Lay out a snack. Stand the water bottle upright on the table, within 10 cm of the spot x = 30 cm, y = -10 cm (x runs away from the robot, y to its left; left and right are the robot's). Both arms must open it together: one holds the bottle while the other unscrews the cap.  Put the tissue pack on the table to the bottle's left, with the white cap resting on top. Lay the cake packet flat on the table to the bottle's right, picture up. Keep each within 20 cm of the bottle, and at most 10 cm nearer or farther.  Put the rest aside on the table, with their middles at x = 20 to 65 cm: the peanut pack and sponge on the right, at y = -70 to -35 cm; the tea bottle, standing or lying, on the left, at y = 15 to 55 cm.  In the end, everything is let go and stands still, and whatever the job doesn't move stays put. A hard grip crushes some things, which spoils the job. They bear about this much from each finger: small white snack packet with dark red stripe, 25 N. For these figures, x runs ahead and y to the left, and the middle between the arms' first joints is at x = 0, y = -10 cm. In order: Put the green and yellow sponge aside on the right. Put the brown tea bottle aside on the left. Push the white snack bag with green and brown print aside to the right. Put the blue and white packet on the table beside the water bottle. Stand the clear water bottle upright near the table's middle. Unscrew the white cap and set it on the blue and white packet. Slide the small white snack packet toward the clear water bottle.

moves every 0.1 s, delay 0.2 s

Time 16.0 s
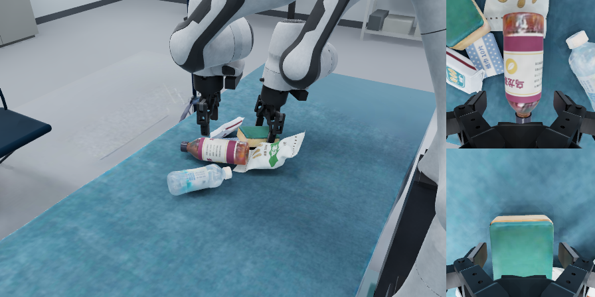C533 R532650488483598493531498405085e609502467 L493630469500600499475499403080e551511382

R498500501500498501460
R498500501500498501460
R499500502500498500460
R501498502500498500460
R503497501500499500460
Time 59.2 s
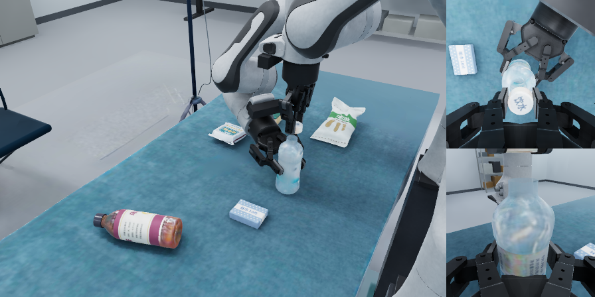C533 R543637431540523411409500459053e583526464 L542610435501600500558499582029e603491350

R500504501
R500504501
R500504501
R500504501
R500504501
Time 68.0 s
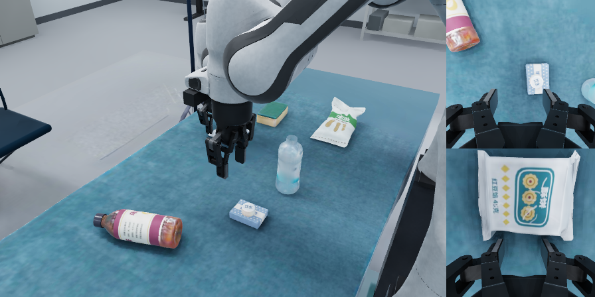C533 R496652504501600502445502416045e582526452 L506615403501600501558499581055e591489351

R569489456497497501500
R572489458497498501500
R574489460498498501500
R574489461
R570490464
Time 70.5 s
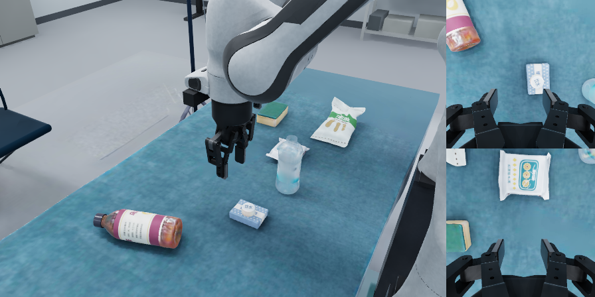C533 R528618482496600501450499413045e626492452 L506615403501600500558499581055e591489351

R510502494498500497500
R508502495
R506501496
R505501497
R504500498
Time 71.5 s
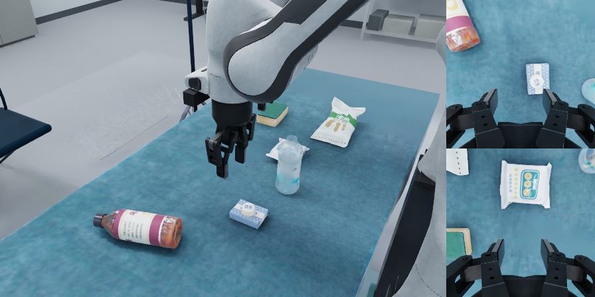C533 R531619481500600499451499413045e627492452 L506615403501600500558499581055e591489351

hold
hold
hold
hold
hold
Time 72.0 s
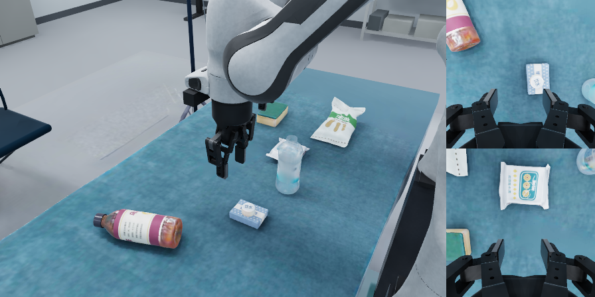C533 R531619481500600499451499413045e627492453 L506615403501600500558499581055e591489351

hold
hold
hold
hold
hold
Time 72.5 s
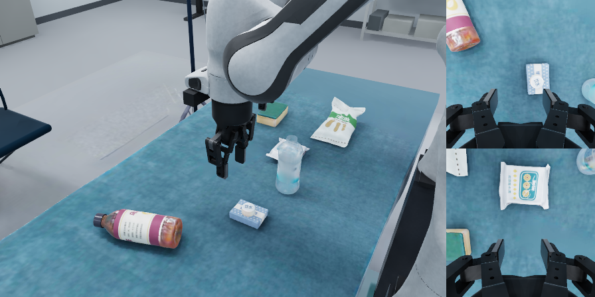C533 R531619481500600499451499413045e627492453 L506615403501600500558499581055e591489351

hold
hold
hold
hold
hold
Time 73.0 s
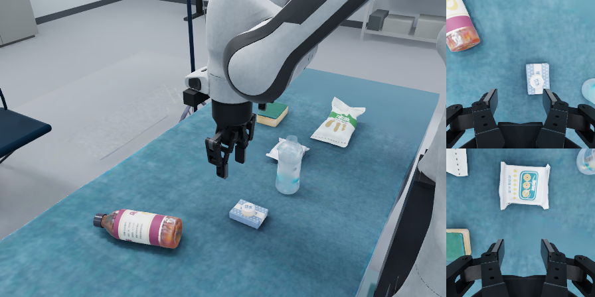C533 R531619481500600499451499413045e627492453 L506615403501600500558499581055e591489351

done
